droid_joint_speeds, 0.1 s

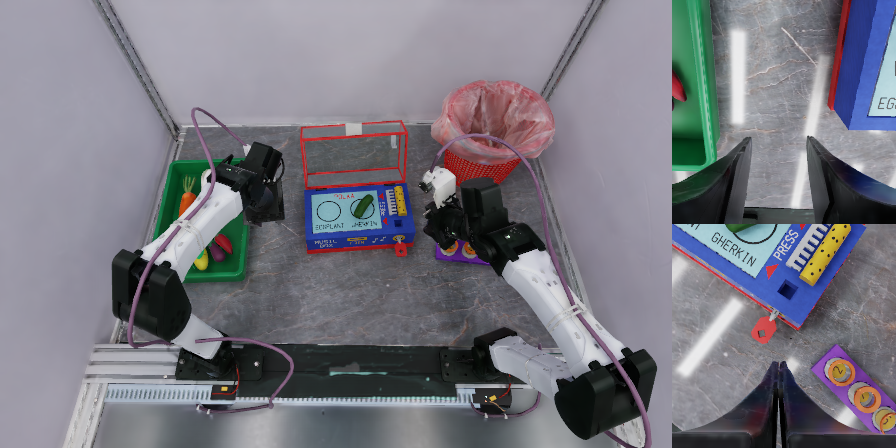R joints 20 60 51 -33 -15 -12, 262 -170 187, 59 49 -64, 63 -78 -1, 0. L joints -21 88 75 -55 -10 -27, 307 194 149, 40 1 -92, 11 -99 3, 41. Camera -159 7 949, 49 3 -87, 1 -100 -3

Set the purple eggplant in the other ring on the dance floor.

[0.00, 0.00, 0.00, 0.00, 0.00, 0.00, 1.00, 0.27, -0.15, -0.23, 0.10, 0.00, 0.01, 0.49]
